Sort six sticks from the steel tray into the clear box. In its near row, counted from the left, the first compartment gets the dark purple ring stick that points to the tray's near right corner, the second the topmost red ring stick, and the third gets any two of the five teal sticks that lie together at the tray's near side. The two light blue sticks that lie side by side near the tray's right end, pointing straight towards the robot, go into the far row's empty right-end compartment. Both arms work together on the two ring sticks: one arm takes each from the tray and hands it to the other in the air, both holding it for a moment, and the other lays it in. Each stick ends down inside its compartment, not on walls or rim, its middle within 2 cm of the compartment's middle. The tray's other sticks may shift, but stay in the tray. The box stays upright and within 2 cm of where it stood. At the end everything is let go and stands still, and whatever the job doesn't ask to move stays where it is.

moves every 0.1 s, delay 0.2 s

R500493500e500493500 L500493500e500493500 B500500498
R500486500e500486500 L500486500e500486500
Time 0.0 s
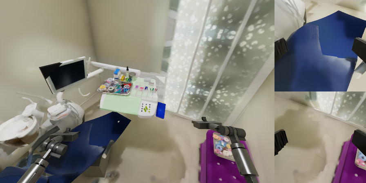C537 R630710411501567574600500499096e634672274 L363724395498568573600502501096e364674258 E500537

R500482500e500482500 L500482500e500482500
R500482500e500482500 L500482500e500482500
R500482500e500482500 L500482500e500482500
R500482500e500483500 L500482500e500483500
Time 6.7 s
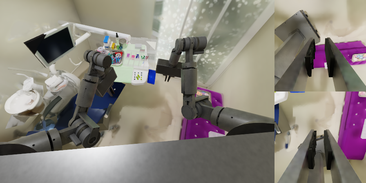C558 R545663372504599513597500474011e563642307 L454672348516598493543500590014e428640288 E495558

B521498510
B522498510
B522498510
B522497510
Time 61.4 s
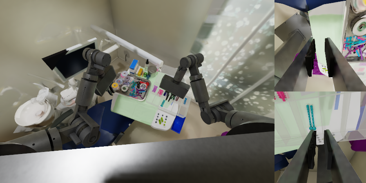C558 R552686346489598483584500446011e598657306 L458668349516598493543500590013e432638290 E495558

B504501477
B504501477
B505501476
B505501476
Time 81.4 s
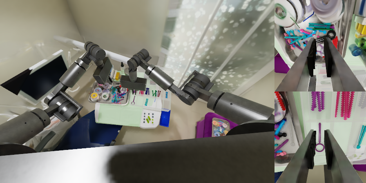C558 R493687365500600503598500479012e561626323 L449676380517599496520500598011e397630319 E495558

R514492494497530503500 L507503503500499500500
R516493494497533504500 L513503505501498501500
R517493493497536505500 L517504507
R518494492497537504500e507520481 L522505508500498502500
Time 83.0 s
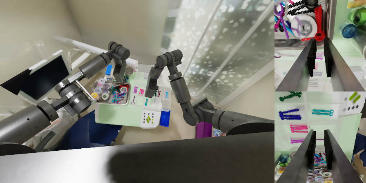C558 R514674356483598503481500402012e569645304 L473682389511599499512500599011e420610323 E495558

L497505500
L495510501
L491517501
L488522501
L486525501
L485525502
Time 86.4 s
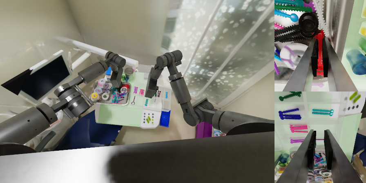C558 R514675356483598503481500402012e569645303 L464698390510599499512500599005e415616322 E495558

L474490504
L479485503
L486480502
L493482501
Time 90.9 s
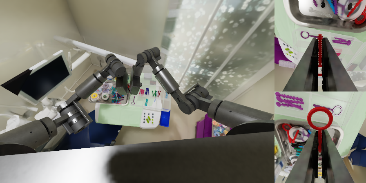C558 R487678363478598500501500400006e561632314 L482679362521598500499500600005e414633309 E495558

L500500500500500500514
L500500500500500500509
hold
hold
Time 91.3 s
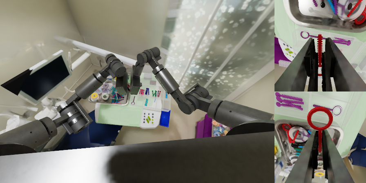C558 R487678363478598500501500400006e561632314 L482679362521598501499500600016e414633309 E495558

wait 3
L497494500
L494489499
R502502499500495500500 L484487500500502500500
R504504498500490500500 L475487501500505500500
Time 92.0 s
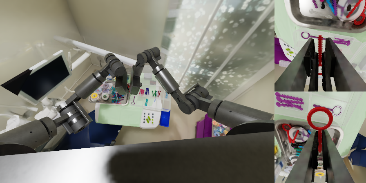C558 R487678363478598500501500400006e561632314 L480676362521598500499500600015e412633309 E495558

R506504498500488500500 L468492503500507501500
R506504498500488500500 L463496503500509502500
R506504498500488500500 L465497503500509502500
R506504497500488500500 L468497503500508501500
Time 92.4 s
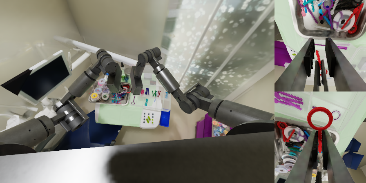C558 R489679362478597496518500402006e563633316 L467673363519598498510500600015e405634311 E495558

R506505497500488500500 L476497502500506501500
R505505498500488500500e508501508 L483498501501504501500
R506504498500488500500e508500508 L492499501
R507504498500488500500 L498500500
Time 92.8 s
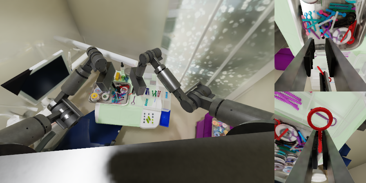C558 R491681360479597492534500406006e564633317 L457672364517598497519500598015e399635313 E495558

R506504497500488500500
R506504498500488500500
R506504498500488500500
R506504498500488500500
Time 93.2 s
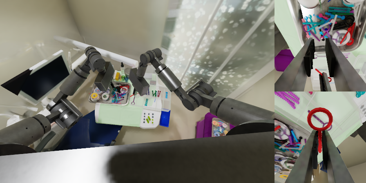C558 R493683359480597488551500414006e567634320 L456672364517599497520500598015e398636313 E495558

R505504498500488500500
R505504498501488500500
R505504498501488500500
R506503497500488499500
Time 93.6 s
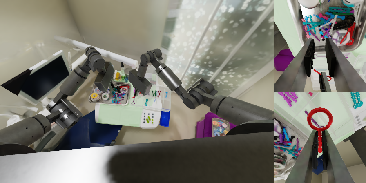C558 R496685358483597485566500425006e568633321 L456672364517599497520500598015e398636313 E495558

R506503497500488499500
R505504498500488500500
R505504498500488500500
R506503498500488500500
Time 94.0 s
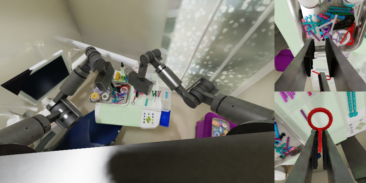C558 R498686357486598483579500439006e569633323 L456672364517599497520500598015e398636313 E495558

R506503498500487500500
R506504498500487500500
R505504498500488500500
R504504498500488500500
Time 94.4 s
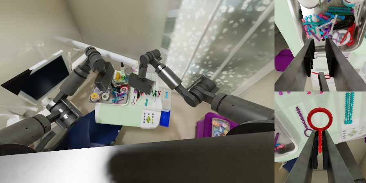C558 R500688356490597480589500455006e570632324 L456672364517599497520500598015e398636313 E495558

R504509498500491500500
R505514499500493500500e499504494
R504522500500496500500e498505492
R500528499
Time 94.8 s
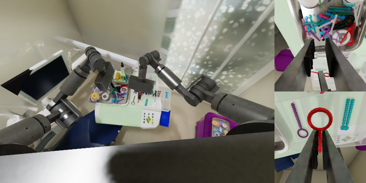C558 R503692355493598479596500471006e570633324 L456672364517599497520500598015e398636313 E495558

R500523499
R500515500
R500507500
hold
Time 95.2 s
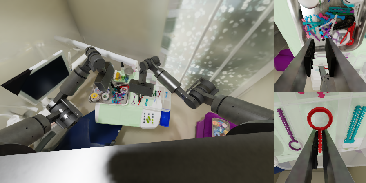C558 R502701355493597479596501472006e570634322 L456672364517599497520500598015e398636313 E495558

hold
hold
R500500500500500500514
R500500500500500500506
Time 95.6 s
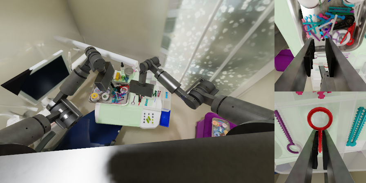C558 R503702355493597479596500472006e570634322 L456672364517599497520500598015e398636313 E495558

hold
hold
hold
hold
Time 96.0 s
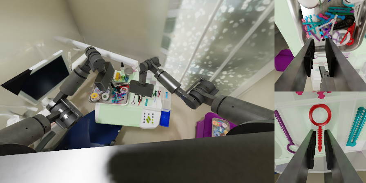C558 R503702355493597479596500472012e570634322 L456672364517599497520500598015e398636313 E495558

hold
R500490500
R500481500
R500475501
R500471501
R499467501
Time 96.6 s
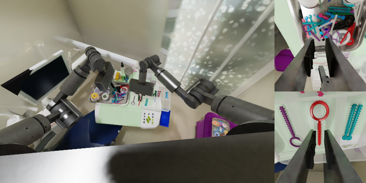C558 R503695355494597479596500472012e570633323 L456672364517599497520500598015e398636313 E495558

R499464501
R499469501
R499476501
R500487501
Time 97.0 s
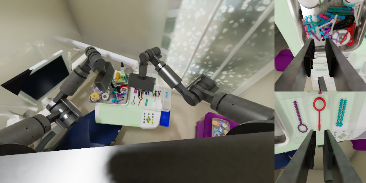C558 R503683355494597479596500472012e569631325 L456672364517599497520500598015e398636313 E495558

R500496501
Re496500497
Re496500497
hold
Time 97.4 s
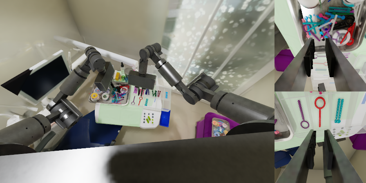C558 R503678355493598479596500472012e568629326 L456672364517599497520500598015e398636313 E495558

hold
hold
hold
hold
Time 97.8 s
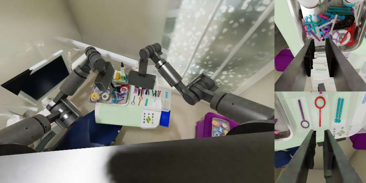C558 R503678355493598479596500472012e567629325 L456672364517599497520500598015e398636313 E495558

hold
hold
hold
hold
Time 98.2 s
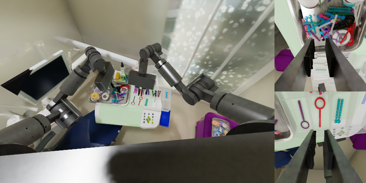C558 R503678355493597479596500472012e567629325 L456672364517599497520500598015e398636313 E495558

hold
hold
hold
hold
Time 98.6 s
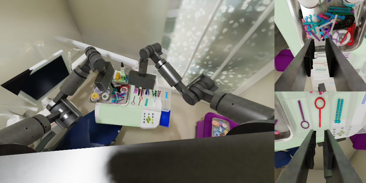C558 R503678355493597479596500472012e567629325 L456672364517599497520500598015e398636313 E495558

hold
hold
hold
hold
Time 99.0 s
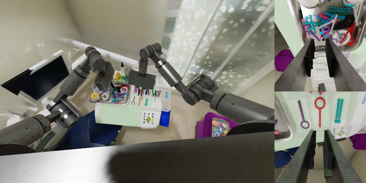C558 R503678355493597479596500472012e567629325 L456672364517599497520500598015e398636313 E495558

done
